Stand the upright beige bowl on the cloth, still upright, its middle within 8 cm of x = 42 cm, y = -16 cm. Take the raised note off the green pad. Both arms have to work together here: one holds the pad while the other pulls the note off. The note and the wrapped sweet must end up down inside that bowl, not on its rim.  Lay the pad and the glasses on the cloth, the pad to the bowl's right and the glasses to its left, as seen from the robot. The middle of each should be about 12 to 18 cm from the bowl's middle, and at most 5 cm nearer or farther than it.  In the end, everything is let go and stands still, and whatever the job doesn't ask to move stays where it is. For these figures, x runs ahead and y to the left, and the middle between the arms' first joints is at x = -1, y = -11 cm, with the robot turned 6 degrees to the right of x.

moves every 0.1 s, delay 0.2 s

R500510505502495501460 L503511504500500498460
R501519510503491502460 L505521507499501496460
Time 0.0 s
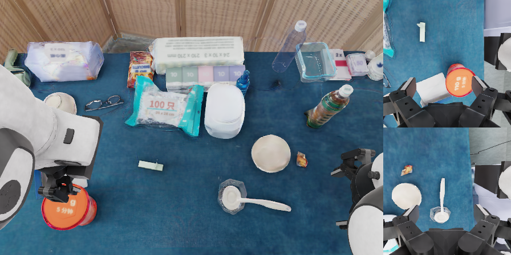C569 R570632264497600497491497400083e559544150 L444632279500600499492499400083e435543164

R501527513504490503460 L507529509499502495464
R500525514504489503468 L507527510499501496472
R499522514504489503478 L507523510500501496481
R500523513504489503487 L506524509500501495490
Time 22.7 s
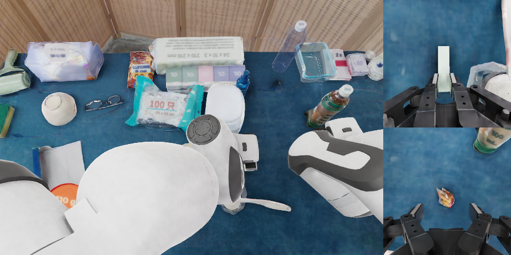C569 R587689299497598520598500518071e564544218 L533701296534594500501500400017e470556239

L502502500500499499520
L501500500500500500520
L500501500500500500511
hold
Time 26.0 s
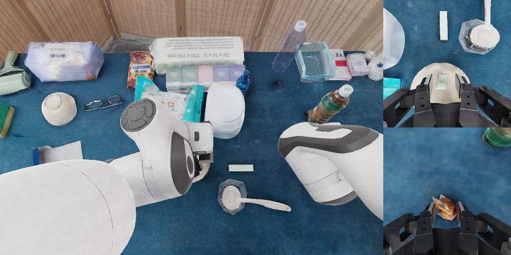C569 R586703302496598520598500518031e566552232 L505682296534594501501500400036e453542222

hold
hold
R500486500 L488499502499499501514
R499471500499501500490 L476499504499498502514
R490461499 L470499505499498503511
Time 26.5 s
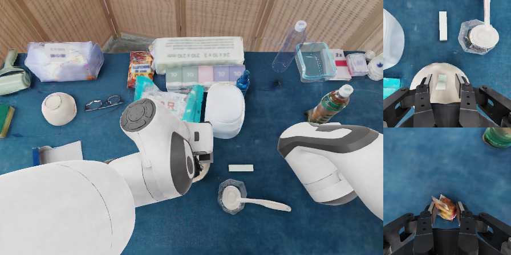C569 R587701302497598520598500518031e565550228 L502682296534594501502500400043e451542222

R481462496498501500490 L475500504499499503500
R484477495 L485500503
R483486496498502500490 L481500504500499502500
R479489496498502501490 L475500505500498502500
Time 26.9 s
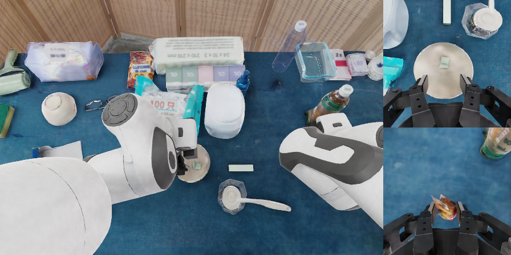C569 R580689302497598518599500517031e561544219 L493682298531595500504499400050e449541221

R472489496497502500490 L469500505499498503500
R470490497 L471500505499498503500
R474493496498502500490 L473499506499498503500
R474493496 L473499505499498503500
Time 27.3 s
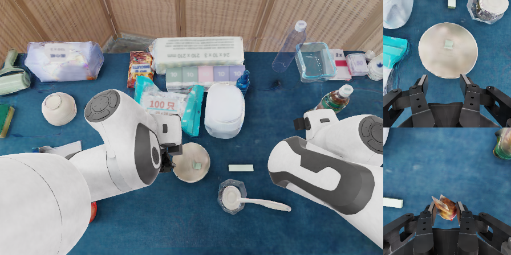C569 R569686301497599515599500514031e559542215 L481682300527596501508498400050e446541221

R473492496498502500490 L472500505499498503500
R472491496498502500490 L472500506499498503500
R473493496498502500490 L472500507499498503500
R474492497498502500490 L472500508500498503500
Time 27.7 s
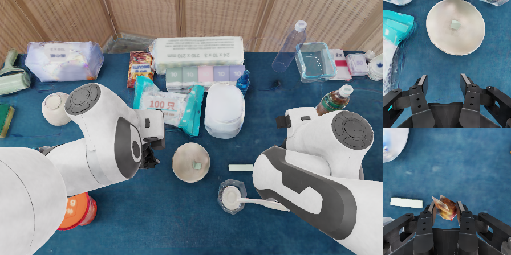C569 R558684300498599513599501512031e558541212 L469682302523597500511498401050e444540221

R473493497498502500490 L473500510500498503500
R472493497498502500490 L474502510499498503500
R472493497498502500490 L475502513499498503500
R473494497498502500490 L474503514499498503500
